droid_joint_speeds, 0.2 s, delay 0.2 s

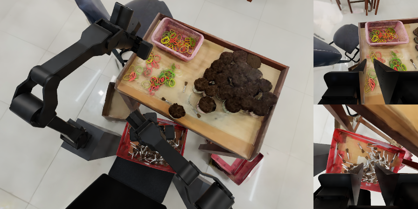R joints 69 120 77 -43 8 40, 164 42 132, 16 1 -99, 47 -88 7, 26. L joints -6 98 78 -33 1 0, 450 259 307, 59 -8 -80, -12 -99 1, 17. Camera 106 10 921, 22 9 -97, 44 -90 1

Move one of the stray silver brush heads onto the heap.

[0.16, 0.76, 0.86, -0.27, -0.24, -0.03, 0.78, 0.00, 0.00, 0.00, 0.00, 0.00, 0.00, 0.80]
